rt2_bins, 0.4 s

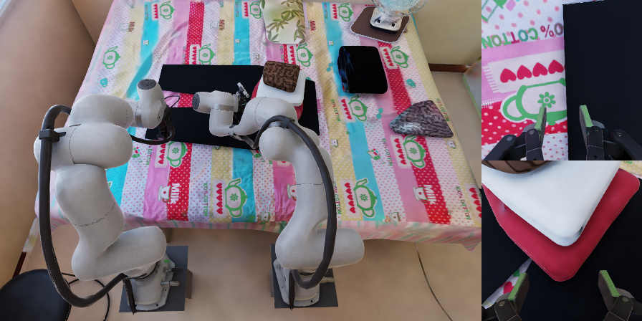R 735 -125 65, 37 -70 -62, -88 -47 1, 90. L 578 268 70, -1 -1 -100, 99 -14 -1, 48. Camera -145 -40 1197, 46 -3 -89, -3 -100 2

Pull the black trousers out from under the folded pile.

0 129 128 125 128 128 128 2 128 128 126 128 128 128 121
